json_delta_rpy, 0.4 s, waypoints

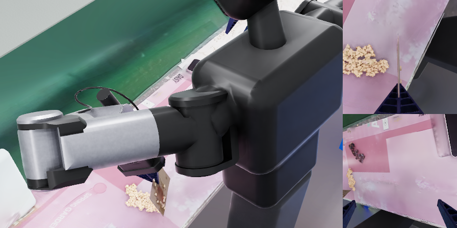R 333 -342 252, 20 57 -80, 0 -81 -58, 103. L 171 167 120, -19 -38 -90, -75 -54 38, 1. Camera -409 705 1162, 49 -51 -71, -72 -70 0

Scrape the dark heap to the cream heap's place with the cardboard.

{"right": {"position": {"x": -0.1, "y": 0.0, "z": -0.1}, "rotation": {"roll": 0.1, "pitch": 0.0, "yaw": 0.0}}, "left": {"position": {"x": -17.3, "y": -19.7, "z": -43.3}, "rotation": {"roll": 2.3, "pitch": -1.8, "yaw": -14.2}, "grip": 0.00}}
